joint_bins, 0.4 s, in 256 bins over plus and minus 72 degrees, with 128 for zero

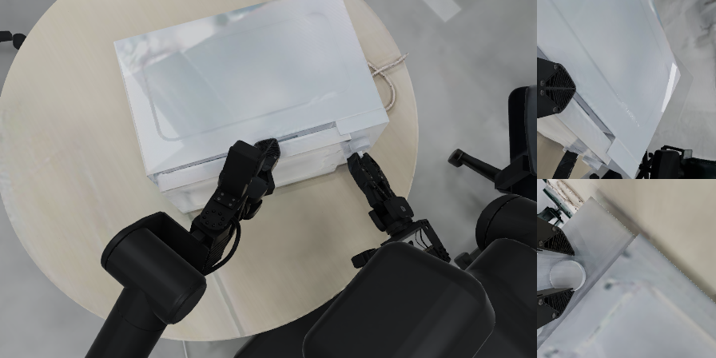R joints 42 -27 35 -107 124 64 15, 265 -269 109, 95 -28 -14, 29 60 75, 38. L joints -49 33 -54 -129 71 62 13, 371 -120 264, 29 -77 -56, -94 -35 -1, 0. Camera 184 55 1097, 17 -16 -97, -67 -74 0

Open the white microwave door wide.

128 127 128 127 128 128 128 127 128 128 128 128 128 128 128 0
